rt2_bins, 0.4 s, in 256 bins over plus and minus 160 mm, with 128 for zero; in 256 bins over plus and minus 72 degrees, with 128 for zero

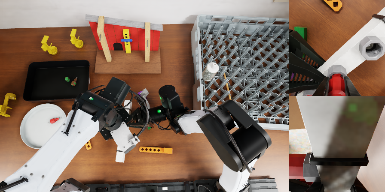R 239 84 88, -21 96 -18, -1 -18 -98, 24. L 215 101 126, -1 -17 -98, -59 79 -14, 17. Camera 70 27 792, 36 -1 -93, -4 -100 0

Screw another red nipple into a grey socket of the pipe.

0 128 128 128 128 128 128 224 128 128 131 128 128 129 149
